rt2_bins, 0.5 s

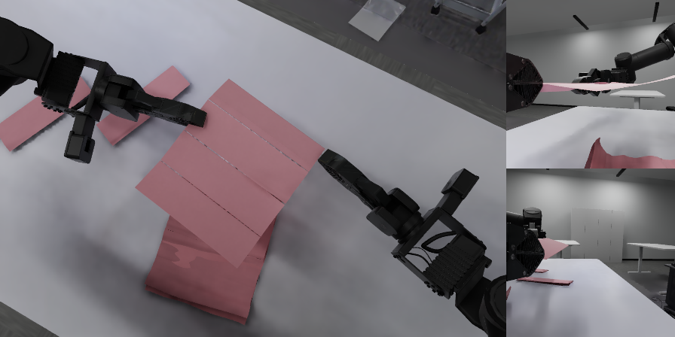R 437 -110 153, 28 95 -14, -2 -14 -99, 0. L 394 116 169, 21 -98 0, 0 0 -100, 1. Camera 270 -54 748, 15 8 -98, 47 -88 0

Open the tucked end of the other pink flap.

0 130 127 127 128 128 128 255 128 128 128 128 128 128 255
